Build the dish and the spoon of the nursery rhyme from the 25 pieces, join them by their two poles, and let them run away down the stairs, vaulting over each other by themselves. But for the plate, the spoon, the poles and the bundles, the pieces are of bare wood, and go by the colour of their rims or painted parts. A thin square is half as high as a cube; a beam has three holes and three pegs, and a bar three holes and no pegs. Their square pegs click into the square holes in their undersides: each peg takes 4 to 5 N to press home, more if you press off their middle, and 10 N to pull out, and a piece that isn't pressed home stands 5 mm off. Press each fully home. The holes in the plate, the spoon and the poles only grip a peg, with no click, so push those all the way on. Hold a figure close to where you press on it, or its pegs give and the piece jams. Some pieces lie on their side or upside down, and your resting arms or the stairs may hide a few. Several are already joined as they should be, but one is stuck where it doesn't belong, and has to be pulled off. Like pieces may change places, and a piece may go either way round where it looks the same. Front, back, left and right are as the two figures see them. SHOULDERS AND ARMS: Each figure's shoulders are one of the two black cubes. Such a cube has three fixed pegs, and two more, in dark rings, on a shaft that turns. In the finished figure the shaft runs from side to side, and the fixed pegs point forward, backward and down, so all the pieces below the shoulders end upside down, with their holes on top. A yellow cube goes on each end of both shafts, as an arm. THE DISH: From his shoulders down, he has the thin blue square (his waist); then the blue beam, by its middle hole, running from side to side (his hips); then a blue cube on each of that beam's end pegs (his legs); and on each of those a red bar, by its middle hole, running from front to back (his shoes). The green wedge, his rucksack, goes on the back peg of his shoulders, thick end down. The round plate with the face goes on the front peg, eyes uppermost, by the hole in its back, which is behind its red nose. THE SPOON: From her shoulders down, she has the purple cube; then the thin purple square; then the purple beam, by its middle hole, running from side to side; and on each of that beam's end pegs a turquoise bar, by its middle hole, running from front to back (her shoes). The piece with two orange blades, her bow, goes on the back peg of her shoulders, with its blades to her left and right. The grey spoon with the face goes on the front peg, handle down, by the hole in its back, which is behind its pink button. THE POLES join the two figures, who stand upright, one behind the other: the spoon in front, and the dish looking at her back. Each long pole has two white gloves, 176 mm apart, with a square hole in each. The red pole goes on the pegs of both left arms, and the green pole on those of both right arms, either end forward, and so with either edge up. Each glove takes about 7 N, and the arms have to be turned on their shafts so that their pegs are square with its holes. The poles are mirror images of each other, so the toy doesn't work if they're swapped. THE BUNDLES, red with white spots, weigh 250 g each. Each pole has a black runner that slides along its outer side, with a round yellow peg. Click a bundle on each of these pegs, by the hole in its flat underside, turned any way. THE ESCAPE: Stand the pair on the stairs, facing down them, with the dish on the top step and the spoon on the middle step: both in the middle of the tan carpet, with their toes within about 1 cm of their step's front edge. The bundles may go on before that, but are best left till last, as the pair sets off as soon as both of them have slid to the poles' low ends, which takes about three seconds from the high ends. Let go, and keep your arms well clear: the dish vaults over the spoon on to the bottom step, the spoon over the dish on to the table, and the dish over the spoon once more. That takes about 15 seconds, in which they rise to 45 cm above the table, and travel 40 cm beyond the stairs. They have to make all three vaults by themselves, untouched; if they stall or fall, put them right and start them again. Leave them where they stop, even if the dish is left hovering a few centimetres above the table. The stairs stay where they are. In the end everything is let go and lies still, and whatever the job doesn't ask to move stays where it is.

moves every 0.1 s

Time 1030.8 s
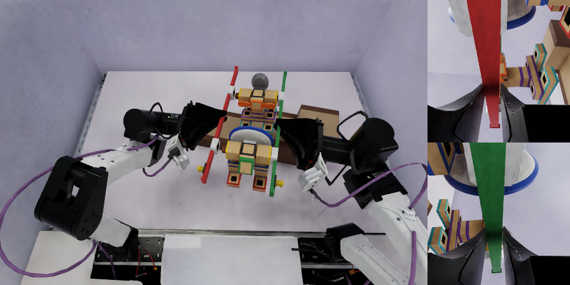C559 R533625337403501525500400504018 L505629345597489477511599495018

L502505502495497499490
L502505502496496499490
L501504502496496499490
L501504503496496500490
L499504502496497500490
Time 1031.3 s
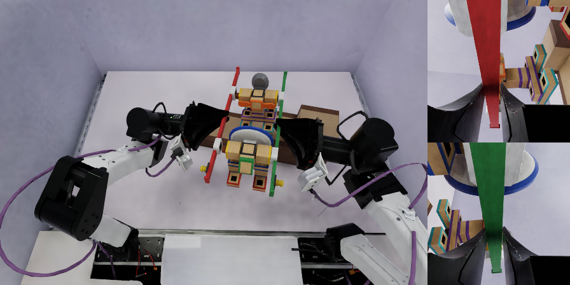C559 R533625337403501525500400504018 L507629345597488478511599494018

L499503501497497500490
L498502500497497499490
L498501500497497499490
L498501500497497499490
L498501500497498499490
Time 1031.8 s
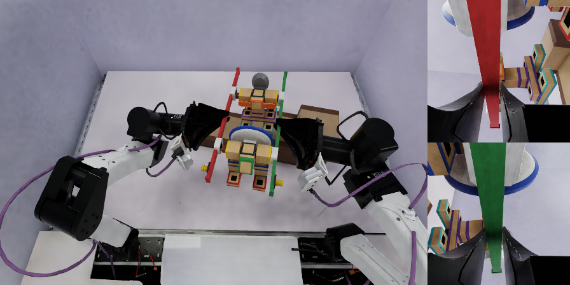C559 R533625337403501525500400504018 L507629345597488479511599493018

L498501499498498499490
L498501499498498499490
L498501499498498499490
L498501499498498499490
L498501499498498499490
L498501499498498499490
L498501499498498499490
L498502499498498500490
L498501499
L498499499
hold
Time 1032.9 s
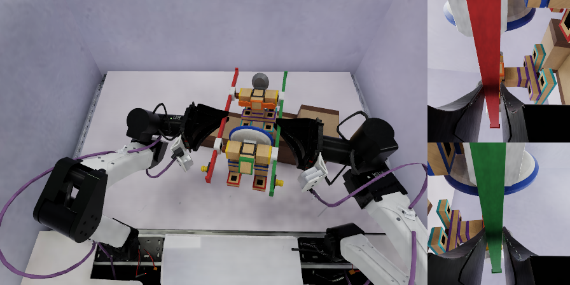C559 R533625337403501525500400504018 L506629345597487480511599493018

hold
hold
hold
hold
hold
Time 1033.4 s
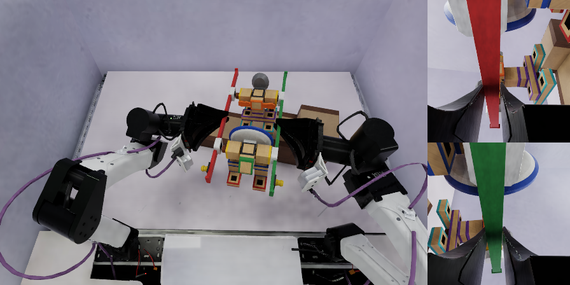C559 R533625337403501525500400504018 L506629345597488480511599492018

hold
hold
hold
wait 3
L503500500
L506500500
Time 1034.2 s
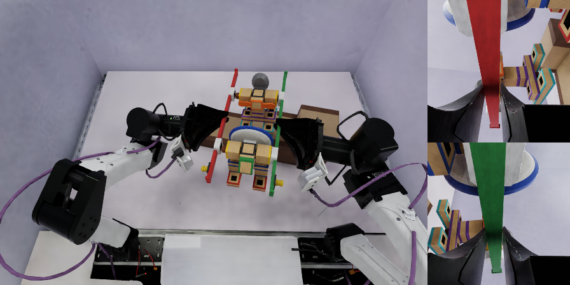C559 R533625337403501525500400504018 L506630345597488481511599492018

L509500501
L511499501
L509498501
L507497500
L507496499
